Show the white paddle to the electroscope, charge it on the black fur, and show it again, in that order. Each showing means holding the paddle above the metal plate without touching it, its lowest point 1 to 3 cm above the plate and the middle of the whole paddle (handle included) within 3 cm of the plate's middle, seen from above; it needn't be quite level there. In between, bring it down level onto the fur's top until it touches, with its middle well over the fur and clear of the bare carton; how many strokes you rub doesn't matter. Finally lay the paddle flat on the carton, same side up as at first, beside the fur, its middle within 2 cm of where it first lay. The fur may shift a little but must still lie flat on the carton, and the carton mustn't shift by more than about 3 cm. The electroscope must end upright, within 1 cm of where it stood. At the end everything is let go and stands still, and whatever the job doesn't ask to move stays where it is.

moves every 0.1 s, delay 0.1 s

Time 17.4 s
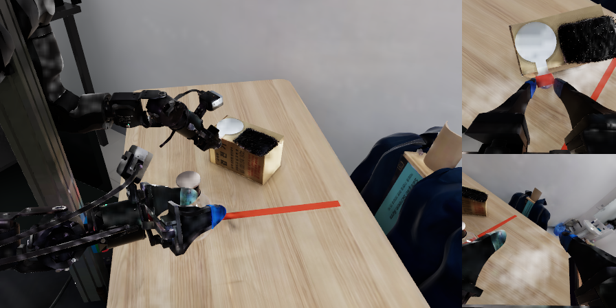C539 R494598342589514543544453423094e395584311 L491640434548577542566500425030e412601412

hold
hold
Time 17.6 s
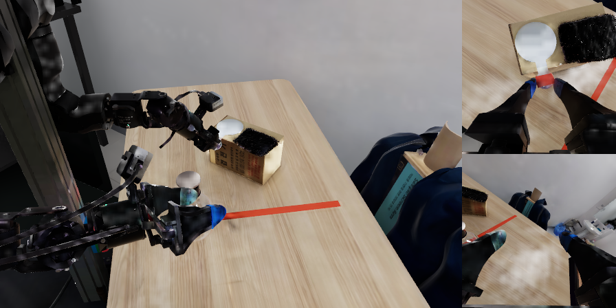C539 R494598342589514543544453423094e395584311 L491640434548577542566500425030e412601412

L500501501499500500515
L500501501499500500515
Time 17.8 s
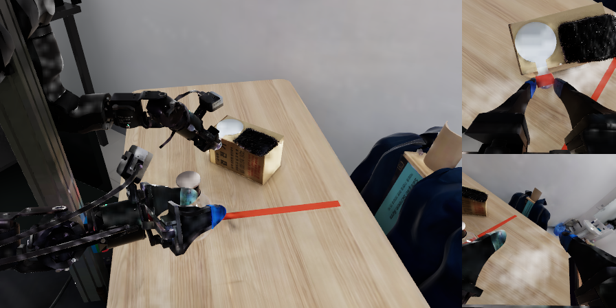C539 R494598342589514543544453423094e395584311 L491640434548577542566500425032e412601412

L500500501500500501511
hold
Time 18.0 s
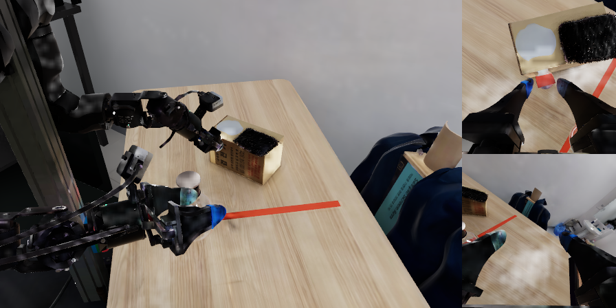C539 R494598342589514543544453423094e395584311 L491640434548577541566500425043e412601412

hold
hold
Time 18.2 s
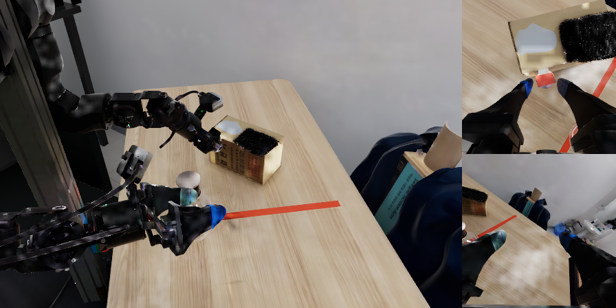C539 R494598342589514543544453423094e395584311 L491641434547578541566500425044e412601412

hold
L496492496
L492484492
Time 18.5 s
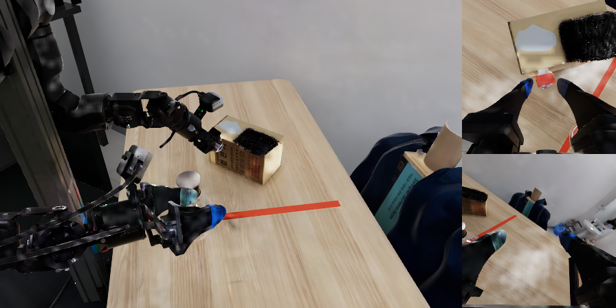C539 R494598342589514543544453423094e395584311 L491640433547578541566500425044e412601412

L489477489500500499508
L485477487499500499508
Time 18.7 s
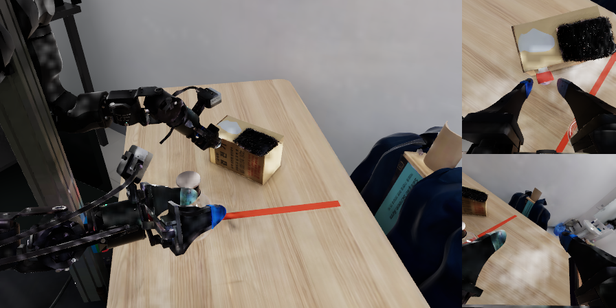C539 R494598342589514543544453423094e395584311 L490636432547578542566501425046e411601412

L487481487499500499507
L490486489
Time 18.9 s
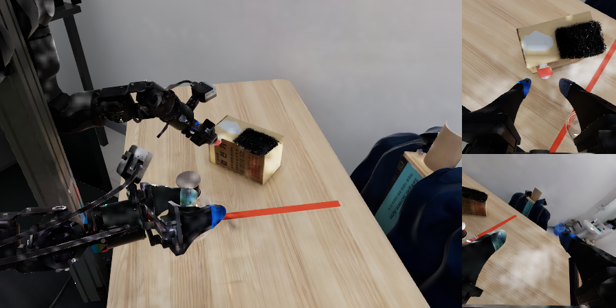C539 R494598342589514543544453423094e395584311 L487631430547577542566501425052e409601411

L494493492
L497498496
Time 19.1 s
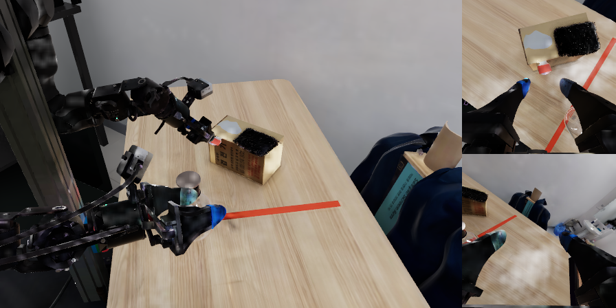C539 R494598342589514543544453423094e395584311 L486629429548577542566501425054e408601410

L498501498
L498501499
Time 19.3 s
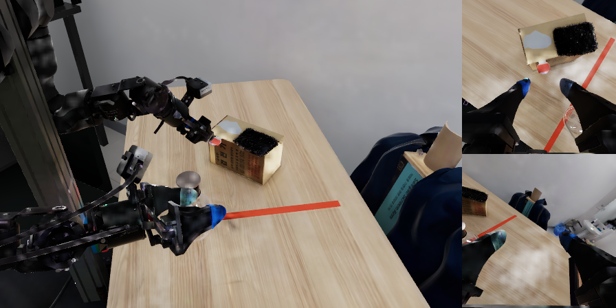C539 R494598342589514543544453423094e395584311 L485629428548577542566500425054e408601410

L498500499
L498500499
hold
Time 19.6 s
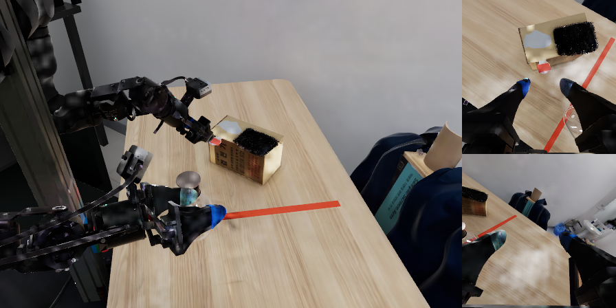C539 R494598342589514543544453423094e395584311 L485629428548577542566500425054e408601410

hold
hold
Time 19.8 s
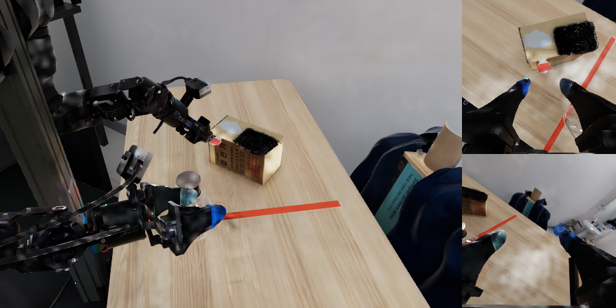C539 R494598342589514543544453423094e395584311 L485629428547577542566500425054e408601410

hold
hold
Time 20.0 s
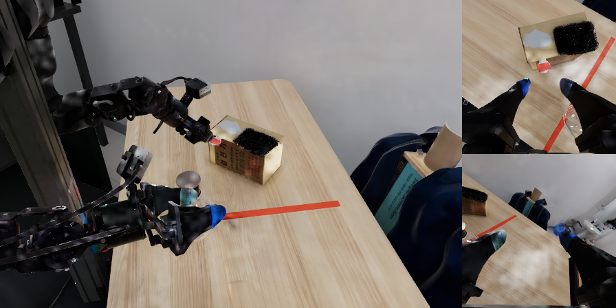C539 R494598342589514543544453423094e395584311 L485629428548578542566500425054e408601409

hold
hold
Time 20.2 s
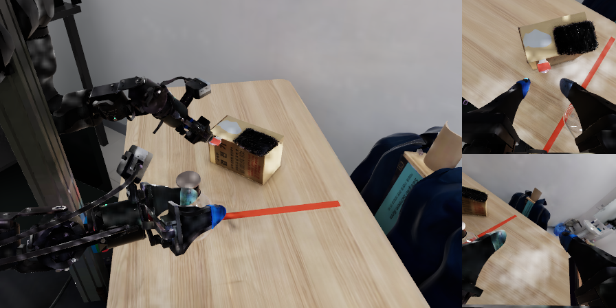C539 R494598342589514543544453423094e395584311 L485629428548578542566500425054e408601409

hold
hold
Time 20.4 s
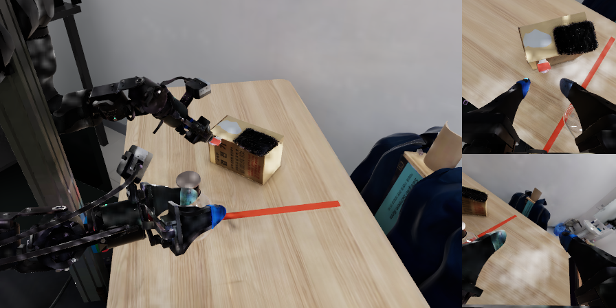C539 R494598342589514543544453423094e395584311 L485629428548578542566500425054e408601409

hold
hold
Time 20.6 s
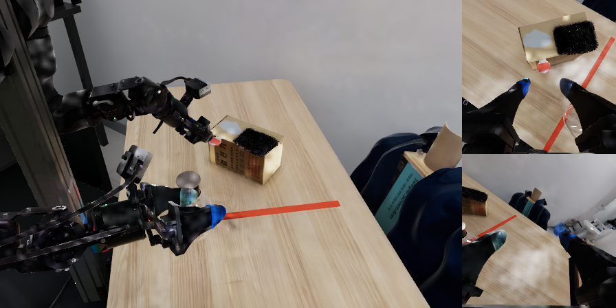C539 R494598342589514543544453423094e395584311 L485629428547578542566500425054e408601409

hold
hold
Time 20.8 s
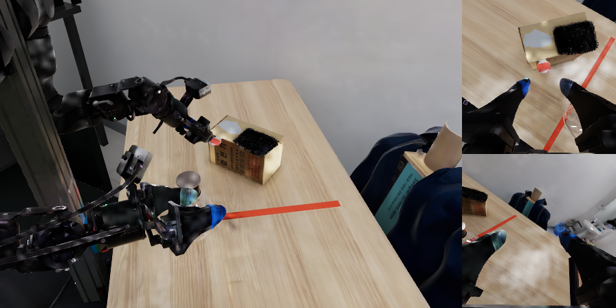C539 R494598342589514543544453423094e395584311 L485629428547578542566500425054e408601409

done
